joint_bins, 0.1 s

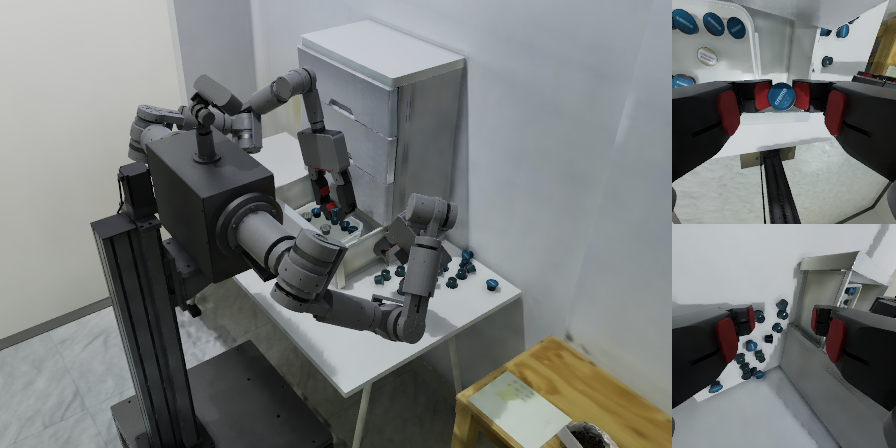R joints 145 -81 68 93 60 -107 43, 473 -161 140, 18 59 -78, -15 80 58, 106. L joints -158 -96 142 -86 -60 108 -80, 447 76 196, 6 -28 -96, 3 -96 28, 5. Camera -550 -1267 1316, 49 67 -56, 81 -59 0

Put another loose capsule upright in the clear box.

118 133 123 137 122 141 90 254 131 130 136 127 131 131 131 1
